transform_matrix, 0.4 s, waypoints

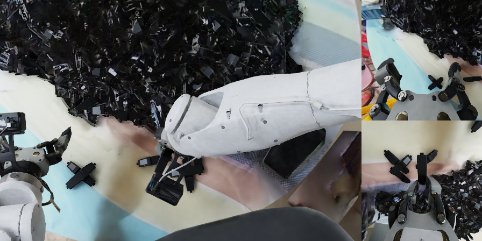R 366 -17 78, 8 21 -97, 62 75 22, 18. L 456 242 142, 79 -13 -59, -16 -99 0, 120. Camera 188 7 968, 25 -7 -97, -26 -97 0
right matrix: -0.777 0.623 0.084 0.366 0.625 0.751 0.212 -0.017 0.069 0.217 -0.974 0.078; gripper: 0.018
left matrix: 0.586 -0.158 0.794 0.456 -0.097 -0.987 -0.125 0.242 0.804 -0.004 -0.594 0.142; gripper: 0.120

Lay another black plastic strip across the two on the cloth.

right matrix: -0.446 0.890 0.095 0.342 0.894 0.439 0.086 -0.075 0.035 0.123 -0.992 0.079; gripper: 0.000
